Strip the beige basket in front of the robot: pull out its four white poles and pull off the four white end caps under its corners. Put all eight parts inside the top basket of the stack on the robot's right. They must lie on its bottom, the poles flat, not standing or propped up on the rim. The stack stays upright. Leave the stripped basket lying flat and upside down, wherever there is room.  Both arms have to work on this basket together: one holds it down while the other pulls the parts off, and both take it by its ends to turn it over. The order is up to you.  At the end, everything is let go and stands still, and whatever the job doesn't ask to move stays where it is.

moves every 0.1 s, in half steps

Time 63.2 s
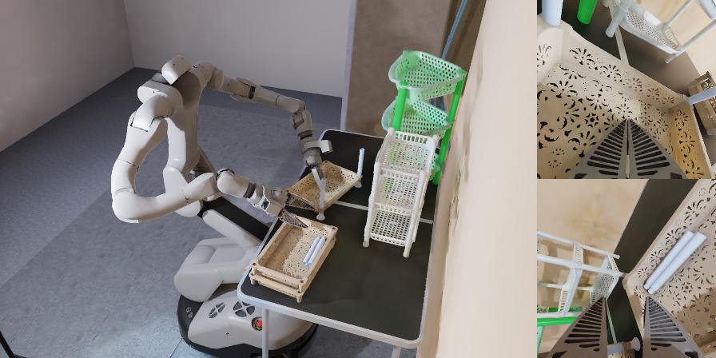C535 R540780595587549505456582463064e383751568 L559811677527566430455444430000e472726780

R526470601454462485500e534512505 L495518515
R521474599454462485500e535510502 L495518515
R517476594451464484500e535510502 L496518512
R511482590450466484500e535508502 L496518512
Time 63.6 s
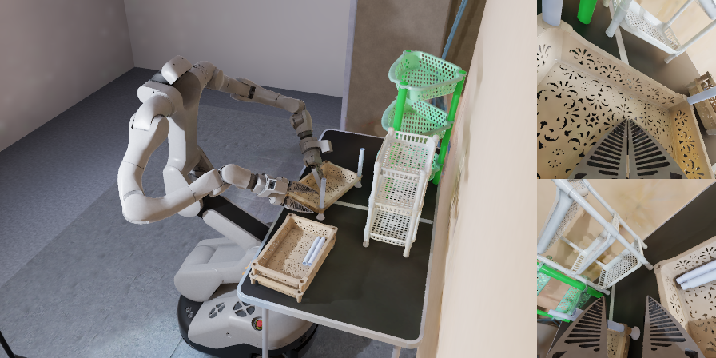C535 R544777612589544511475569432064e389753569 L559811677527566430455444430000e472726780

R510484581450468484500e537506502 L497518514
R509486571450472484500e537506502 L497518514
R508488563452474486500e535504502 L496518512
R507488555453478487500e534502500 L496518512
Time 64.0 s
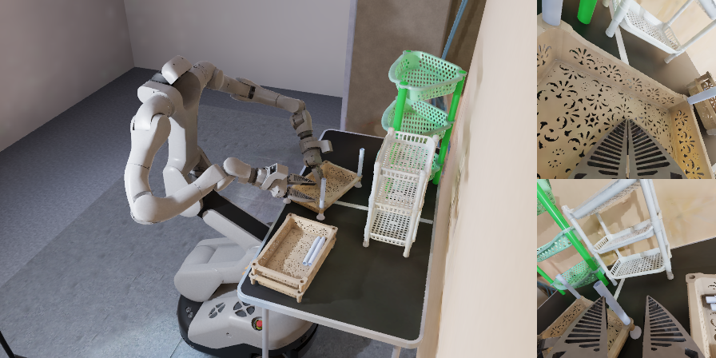C535 R545775626591539514496542409064e395754569 L559811677527566430455444430000e472726780

R508488544457480486500e532502499 L495518515
R507484536460482485500e525500499 L495518515
R505490530465486487500e522500501 L496518512
R503490526471488489500e522500501 L496518512
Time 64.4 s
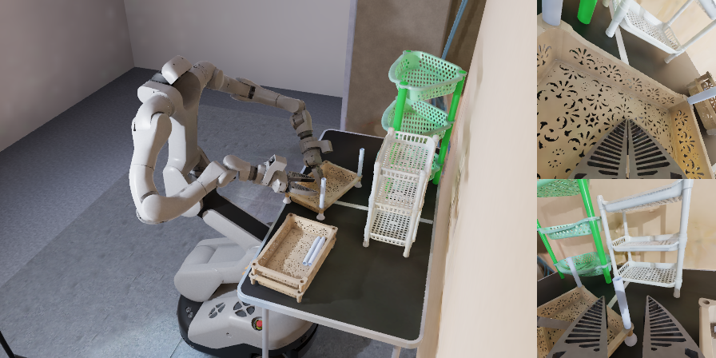C535 R546773634593534514511511401064e400754569 L559811677527566430455444430000e472726780

R504490518476492492500e519500499 L496518512
R504492511481494494500e515500501 L497518514
R503494508489496498500e511500500 L497518514
R500496506e504500501 L494518513
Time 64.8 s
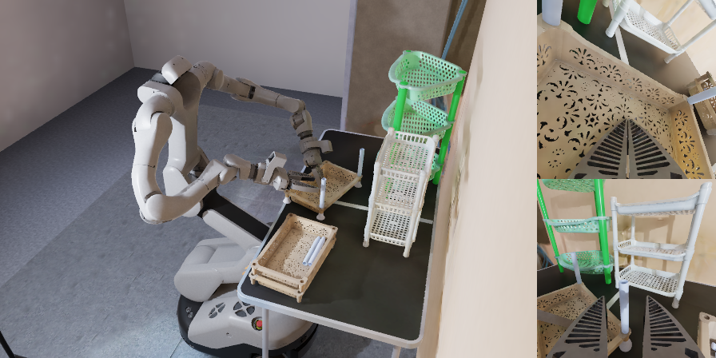C535 R547772636594532514514500401064e402754569 L559811677527566430455444430000e472726780

R499498504 L494518513
R499500504 L496518512
L496518512
L495518515
L495518515
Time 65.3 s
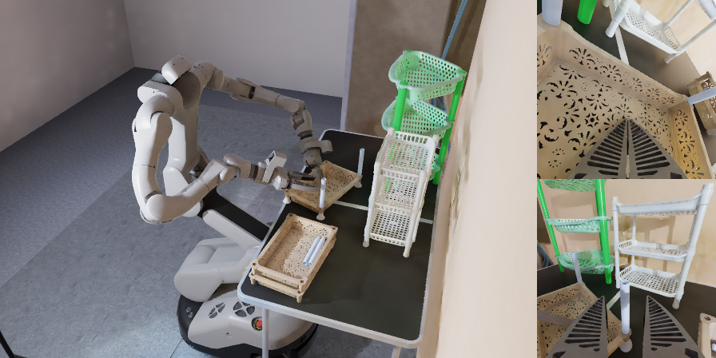C535 R547772636594532514515499401064e403754569 L559811677527566430455444430000e472726780

L496518512
L496518512
L496518512
L495518515
L495518515
L496518512
L496518512
L494518513
R511504500 L495518515
R522508503 L496518512
R527512505 L496518512
R528510507 L494518513
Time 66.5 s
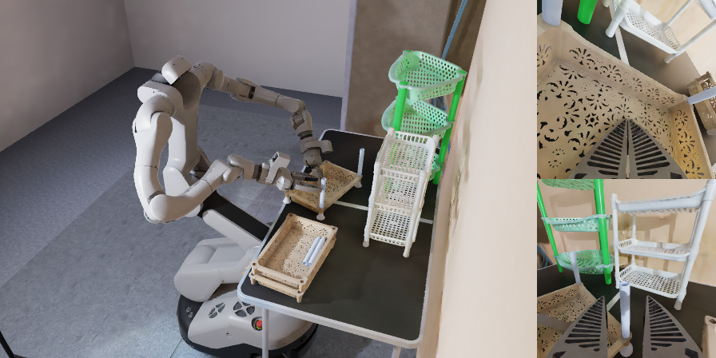C535 R551773637594532514515500401064e406755571 L559811677527566430455444430000e472726780

R530510506 L495518515
R530510506e513514523 L496518512
R527510505e511514524 L496518512
R518510504 L494518513
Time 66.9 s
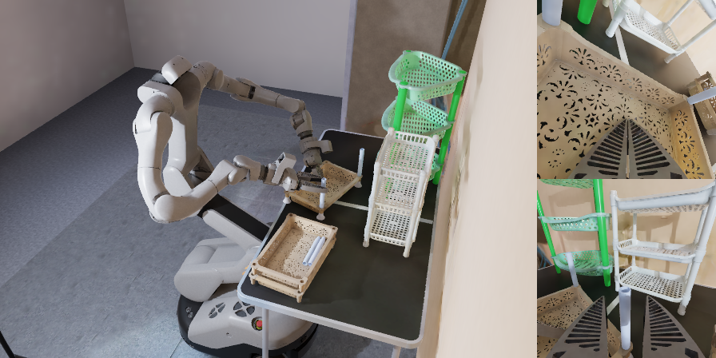C535 R556774638594532514515499401064e409757574 L559811677527566430455444430000e472726780

R508508504500500500460 L495518515
R503502501499500498460 L496518512
R500502500500500500460 L496518512
R500504500500500500481 L494518513
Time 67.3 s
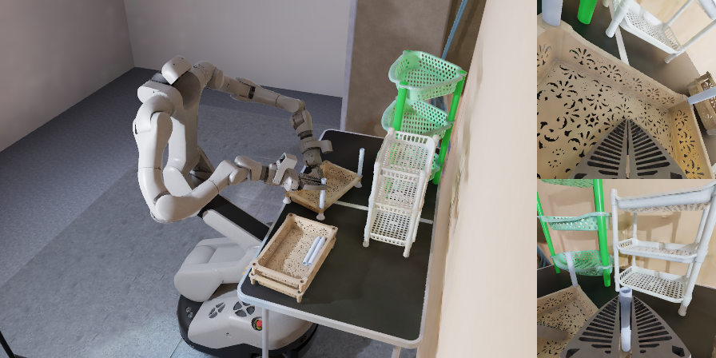C535 R557775638594532514515499401016e409758575 L559811677527566430455444430000e472726780

R500504500500500500485 L495518515
R500504500500500500485 L496518512
R500504500500500500485 L496518512
R500492500 L494518513
R498480501 L494518513
R498470501 L494518513
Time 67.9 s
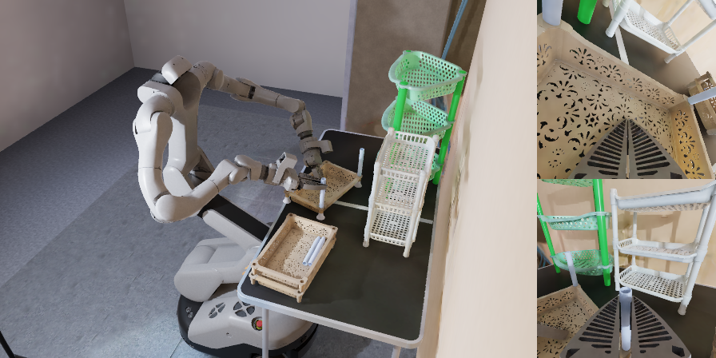C535 R557775638594532514515499401016e410758575 L559811677527566430455444430000e472726780

R503460501 L496518512
R504452501 L497518514
R506446500 L497520514
R508442499 L495522515505498502500
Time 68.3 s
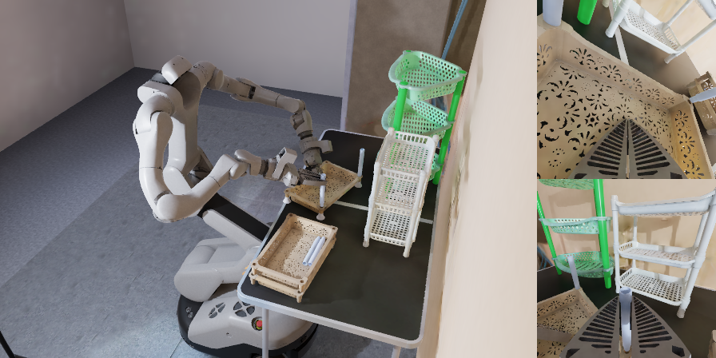C535 R557768638593533514515499401016e412757575 L559811677527566430455444430000e472726780

R506458500e508504510 L494518513
R502484499e500506511 L495518515
R498498505 L494518513
L494518513
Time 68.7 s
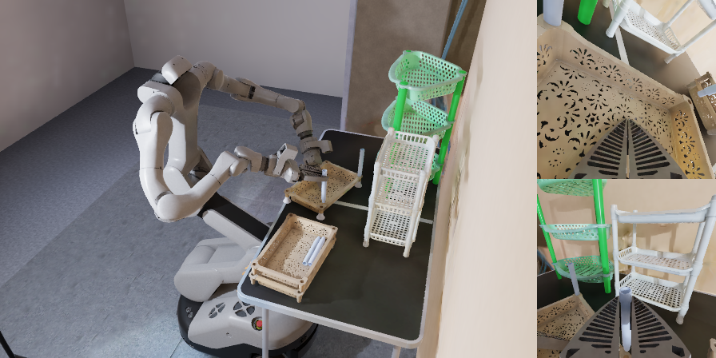C535 R557765638594532514515499401016e413757576 L559811677528566430455445430000e471726780

L494518513
L494518513
L494518513
L494518513
L494518513
L494518513
L494518513
L494518513
L494518513
L494518513
R499500498503500501490e497500499 L494518513
R499500496507502502490e495500498 L494518513
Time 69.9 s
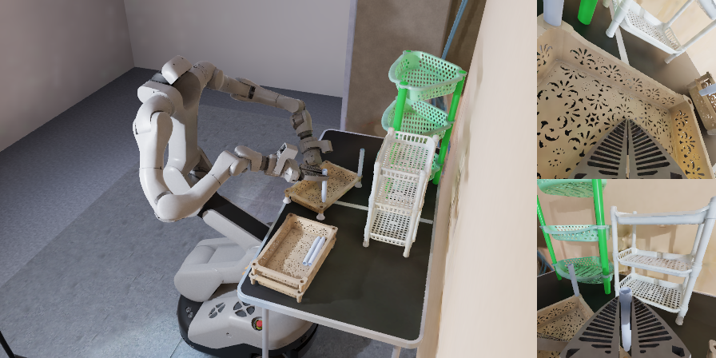C535 R557764638594532514515500401016e413757576 L559811677528566430455445430000e471726780

R496502495514504503490e490500497 L494518513
R497498486523506504490e487498494 L494518513
R496496476530510506490e482498492 L494518513
R495496470535512509490e479496490 L494518513
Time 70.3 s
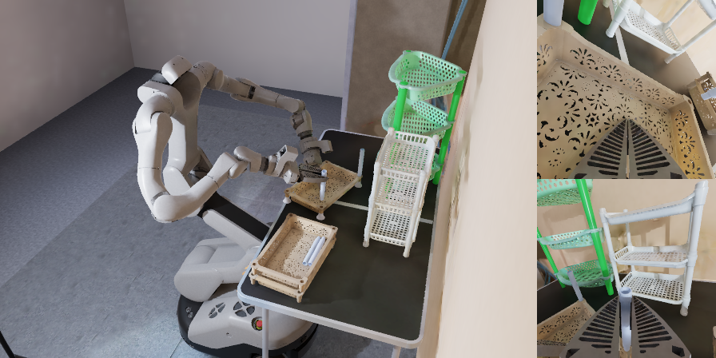C535 R556764635593533515510517402016e410757575 L559811677528566430455445430000e471726780

R495496462540514511490e477496489 L494518513
R495496451545518511490e474494486 L494518513
R493498441547522513490e471494485 L494518513
R495498427549526512490e469492486 L494518513
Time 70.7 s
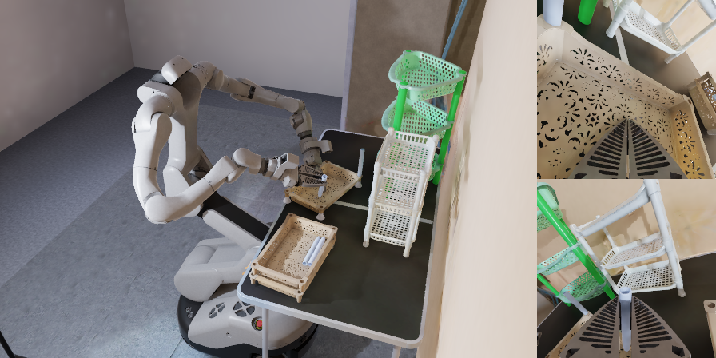C535 R555762626592536515496548412016e405756572 L559811677528566430455445430000e471726780

R494500419552528513490e467490484 L494518513
R489508410552532515490e466488483 L494518513
R485514401553534517490e466486483 L494518513
R482520398551536518490e466486483 L494518513
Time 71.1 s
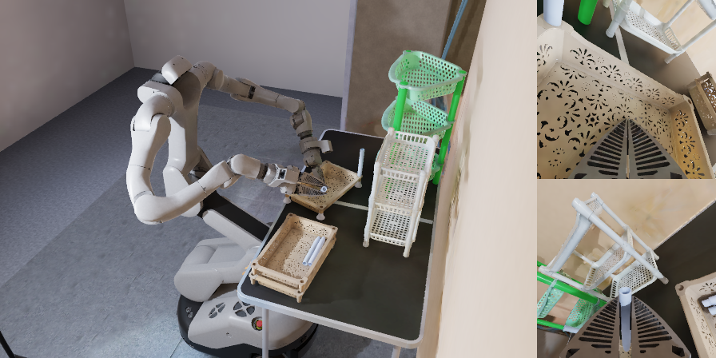C535 R554762611591540511476572435016e400754569 L559811677528566430455445430000e471726780

R476528394550536520490e469484484 L494518513
R471534396550538520490e469482484 L494518513
R465542398546538522490e469482484 L494518513
R459548404544538522490e470482483 L494518513
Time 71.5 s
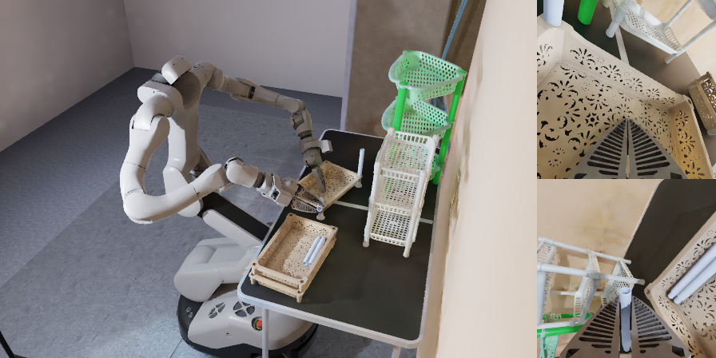C535 R548769589586550504452584477016e394750566 L559811677528566430455445430000e471726780

R453550413542536521490e471480485 L494518513
R449554423538534522490e473480484 L494518513
R448552434535530521490e478482487 L494518513
R448548444531528521490e481482488 L494518513
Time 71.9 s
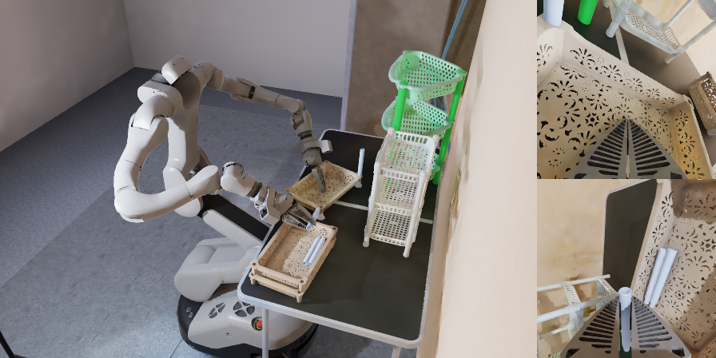C535 R540777577580560501440580507016e389747563 L559811677528566430455445430000e471726780

R449548455526526520490e483484489 L494518513
R455540463521522518490e486486490 L494518513
R463530473517518513490e488488491 L494518513
R470524481512512510490e490490495 L494518513
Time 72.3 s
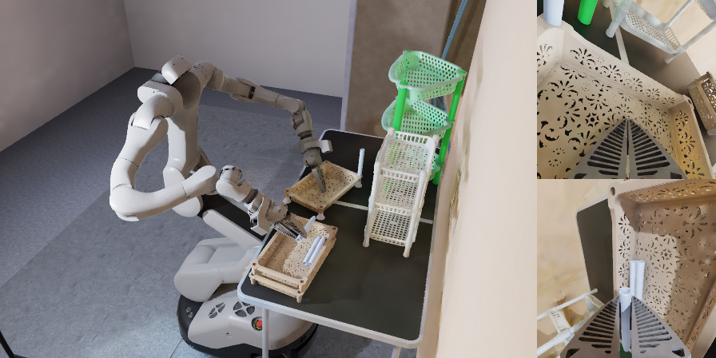C535 R530784570572569500434569530016e387745561 L559811677528566430455445430000e471726780

R481516488507508508490e494494496 L494518513
R489508493504504505490e497498499 L494518513
R494504496 L494518513
L494518513
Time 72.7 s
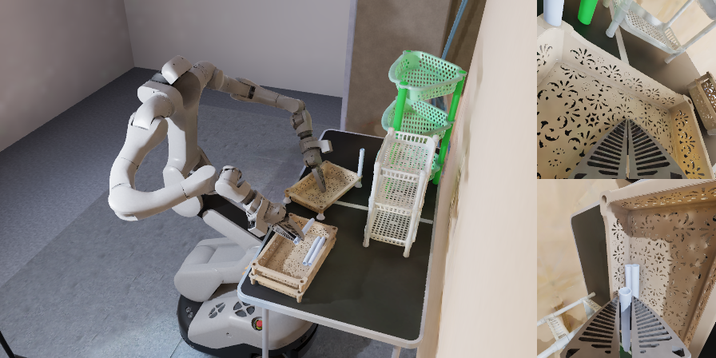C535 R529785568571571500433567533016e386744561 L559811677528566430455445430000e471726780

R497504499 L494518513
R498504501 L494518513
R498504501 L494518513
L494518513
L494518513
L494518513
L494518513
L494518513
L494518513
L494518513
L494518513
R500512500 L494518513
R500524500 L494518513
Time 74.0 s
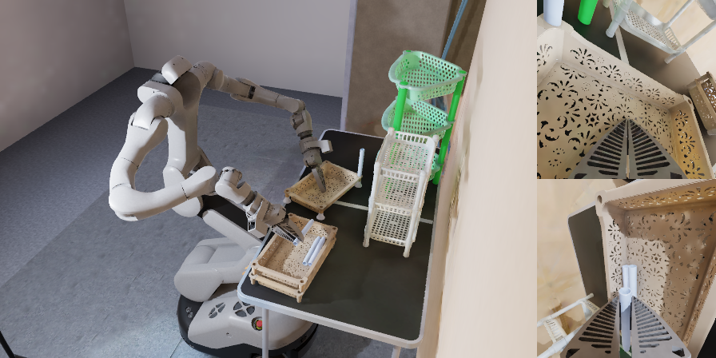C535 R528787568570571500433566534016e386744561 L559811677528566430455445430000e471726780

R500528500 L494518513
R500530500 L494518513
R500532500 L494518513
R500532500 L494518513
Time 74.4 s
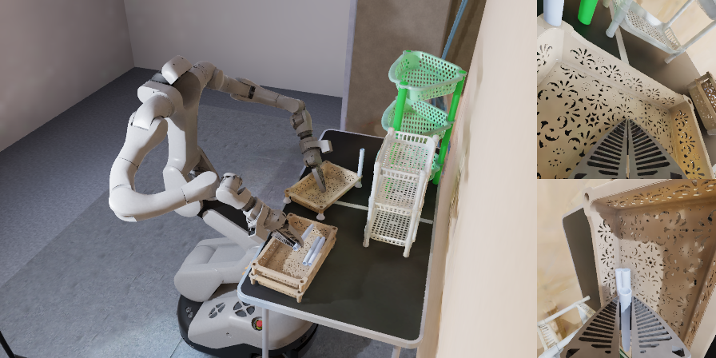C535 R528793568570571500433566534016e385746563 L559811677528566430455445430000e471726780

R499532503 L494518513
R499526503 L494518513
R499516503 L494518513
R500510500 L494518513
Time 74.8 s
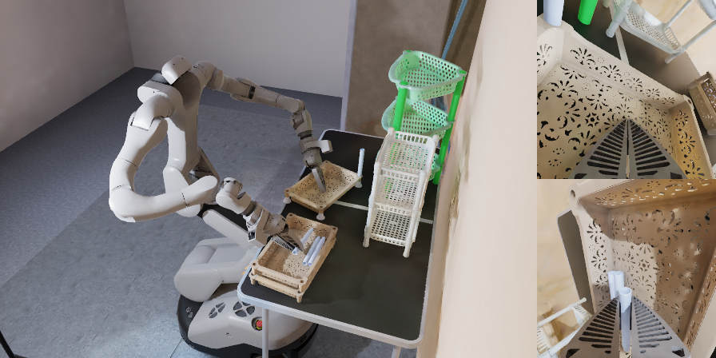C535 R528797568570571500433566534016e384747564 L559811677528566430455445430000e471726780

R500510500 L494518513
R501512502 L494518513
R501508502499498498514 L494518513
R501502502499498498513 L494518513
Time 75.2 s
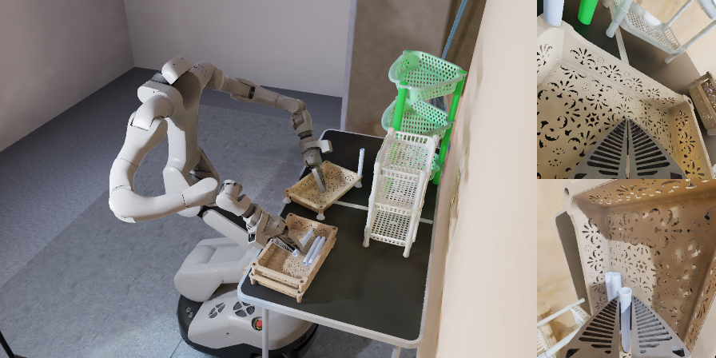C535 R528799568570571500433566534021e384747564 L559811677528566430455445430000e471726780

R500500500499500498512 L494518513
L494518513
L494518513
L494518513
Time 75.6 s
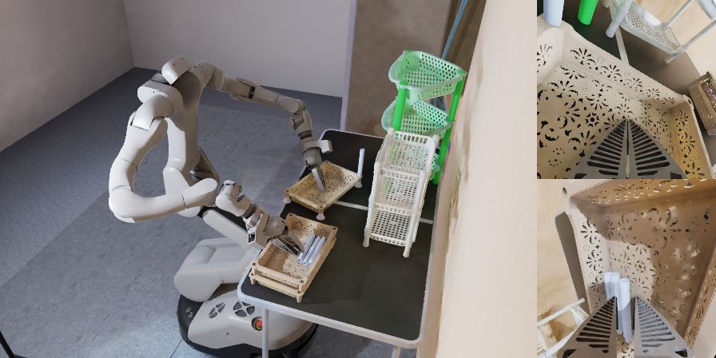C535 R528800568570571500433566534027e383747565 L559811677528566430455445430000e471726780

L494518513
R492490501 L494518513
R483482500 L494518513
R475484503 L494518513
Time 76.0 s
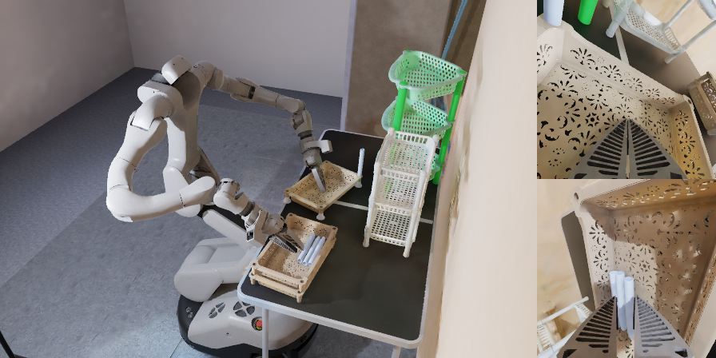C535 R527796568572570500434568533027e381746564 L559811677528566430455445430000e471726780

R472488504 L494518513
R472488504 L494518513
R474490503 L494518513
R476494504501500504538 L494518513
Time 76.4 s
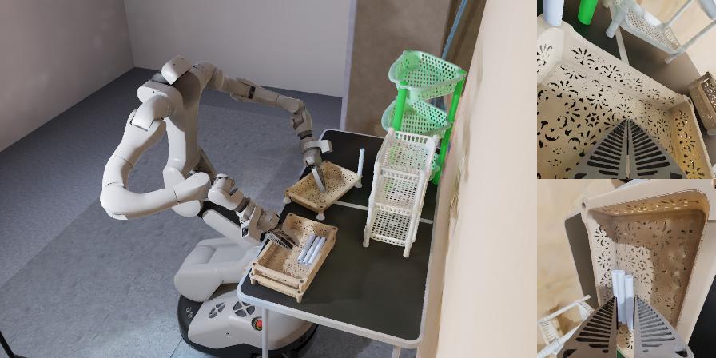C535 R523792568572570500434568533035e378744564 L559811677528566430455445430000e471726780

R480496503501500504538 L494518513
R486498503501500502522 L494518513
R492504503 L494518513
R496506501 L494518513
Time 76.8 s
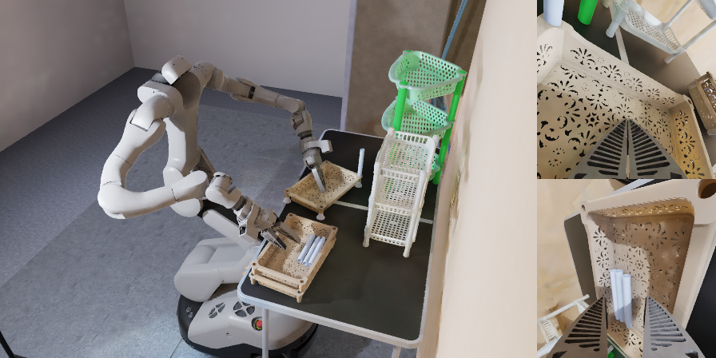C535 R521791568571570500434567533064e377744564 L559811677528566430455445430000e471726780

R497504499 L494518513
R497504499 L494518513
R498504501 L494518513
L494518513
L494518513
L494518513
L494518513
L494518513
L494518513
L494518513
R512492498498498494500e501504504 L494518513
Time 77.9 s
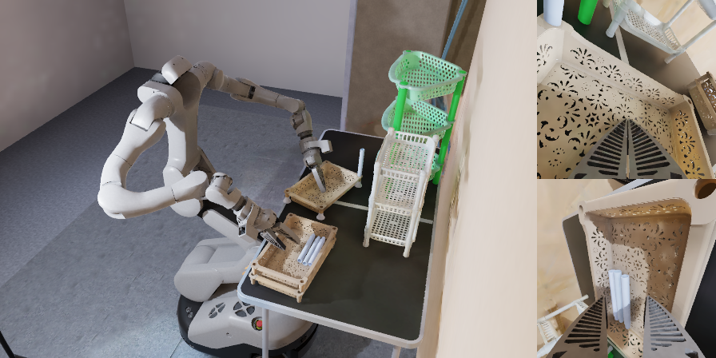C535 R521792568571570500434567533064e377744564 L559811677528566430455445430000e471726780

R548470497492498479500e502520516 L494518513
R589440506485494459500e507540536 L494518513
R615408528481490443500e513556553 L494518513
R619380559480486435500e520564565 L494518513
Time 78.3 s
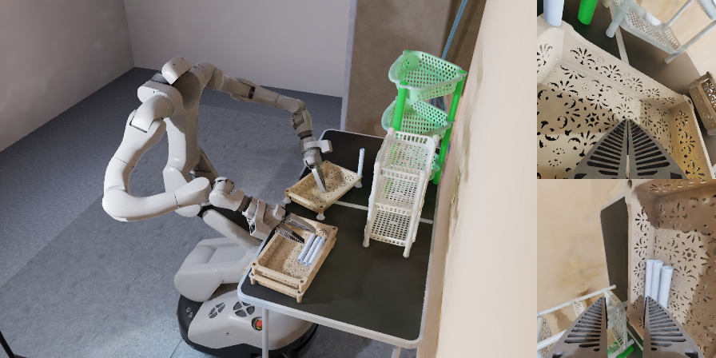C535 R539779571589546497456587522064e378751571 L559811677528566430455445430000e471726780

R609360594481482430500e527564573 L494518513
R586354624484478431500e530558576 L494518513
R557364639486478439500e530548572 L494518513
R533388626489480453500e528536558 L494518513
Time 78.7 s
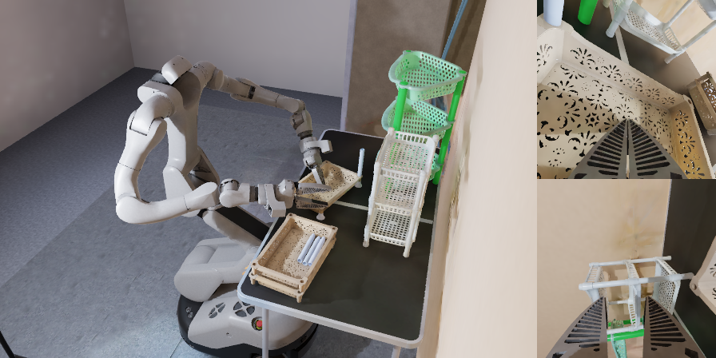C535 R553755591600508505492599508064e382761584 L559811677528566430455445430000e471726780

R516426584495486470500e520522537 L494518513
R505466537499494485500e508508516 L494518513
R500490513 L494518513
R499494504 L494518513
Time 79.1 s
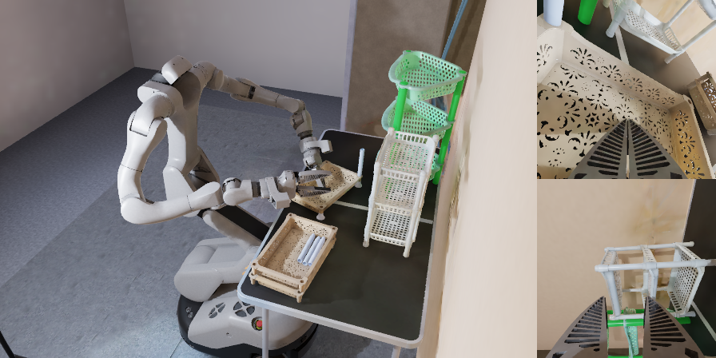C535 R555746602599495511505600506064e384764588 L559811677528566430455445430000e471726780

R500494500 L494518513
R500494500 L494518513
R500494500 L494518513
R501496502 L494518513
R501496502 L494518513
L494518513
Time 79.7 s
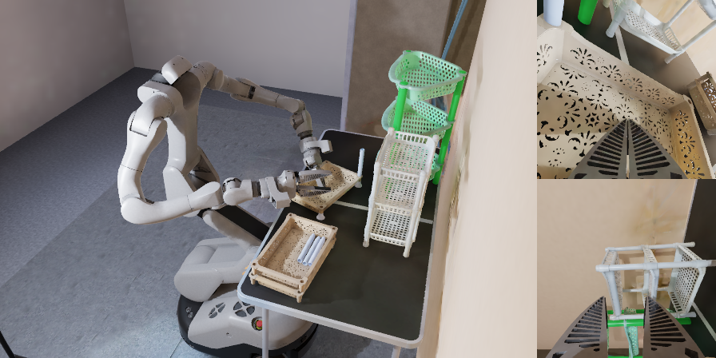C535 R555746602599494511505600506064e384764588 L559811677528566430455445430000e471726780

L494518513
L494518513
L494518513
L494518513
L494518513
R506504504498500501500e506500500 L494518513
R520514514494498502500e521506505 L494518513
R543530529488498502500e542510510 L494518513
R565544555481496501500e566514517 L494518513
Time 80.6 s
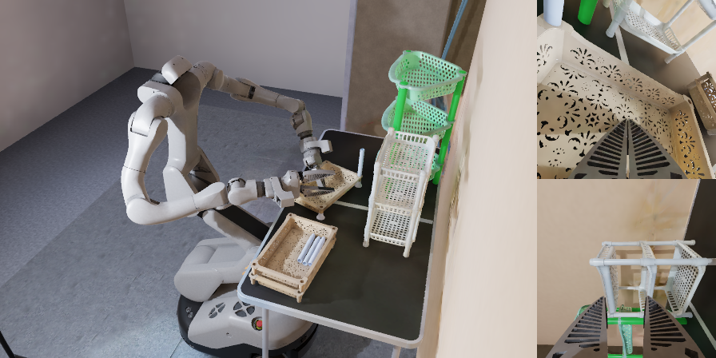C535 R561750607599496513504600499064e390765590 L559811677528566430455445430000e471726780

R583546581474492499500e587514522 L494518513
R596540606467488497500e605510526 L494518513
R601534642457482494500e620500526 L494518513
R599528673448478491500e629490526 L494518513
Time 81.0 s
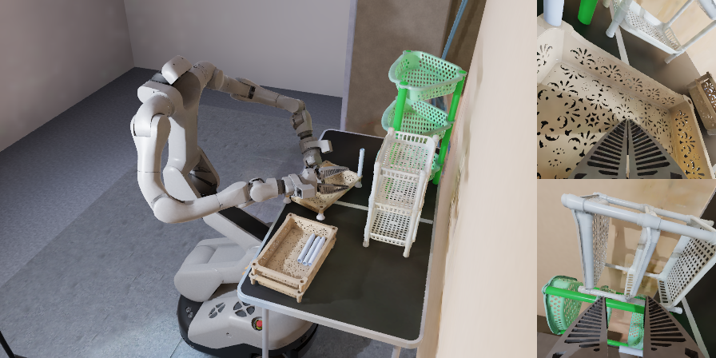C535 R578761634597499524507596473064e410766595 L559811677528566430455445430000e471726780

R590522689438474487500e633478526 L494518513
R580518690429470481500e635464525 L494518513
R566518682424470479500e630454525 L494518513
R555518663420470474500e622444524 L494518513
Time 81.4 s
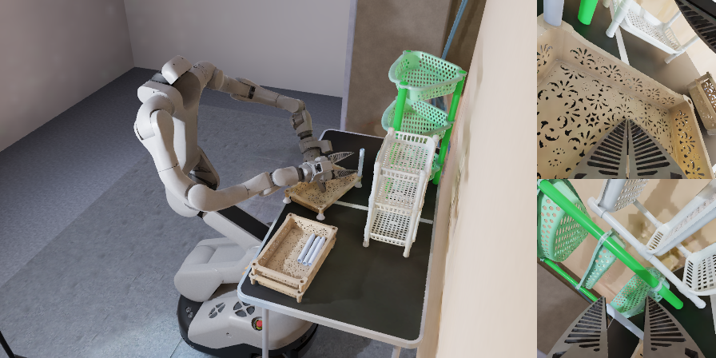C535 R590769673590505544529568433064e434760600 L559811677528566430455445430000e471726780

R547518630419472470500e610438522 L494518513
R545518594421476469500e596436518 L494518513
R542512561428480471500e580440516 L494518513
R540504534439486473500e564446513 L494518513
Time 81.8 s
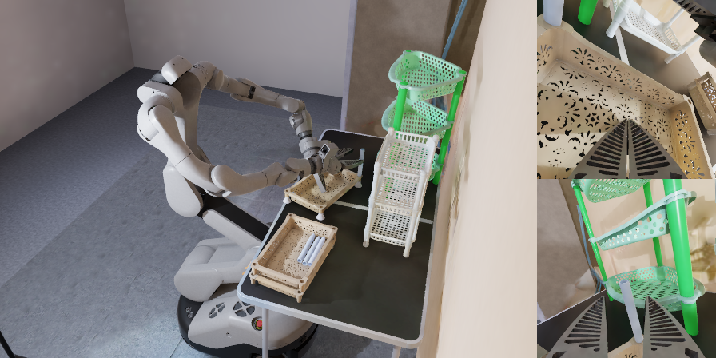C535 R596774692584514553550523416064e450750603 L559811677528566430455445430000e471726780

R535502513454490478500e546458509 L494518513
R526496501474494486500e527474505 L494518513
R514494497490498495500e511488502 L494518513
R504496499 L494518513
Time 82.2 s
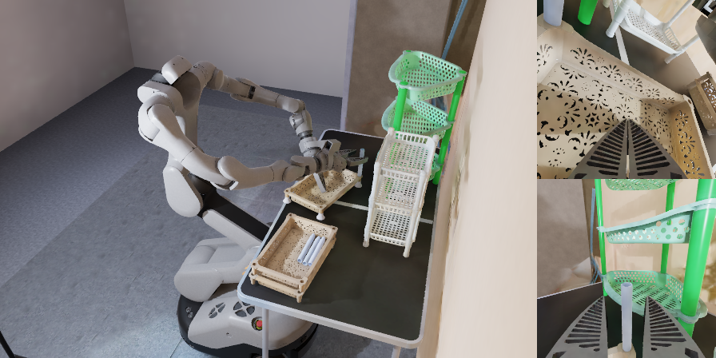C535 R600774694582517554555500417064e456744605 L559811677528566430455445430000e471726780

L494518513
R502500495 L494518513
R504500494 L494518513
R504500494 L494518513
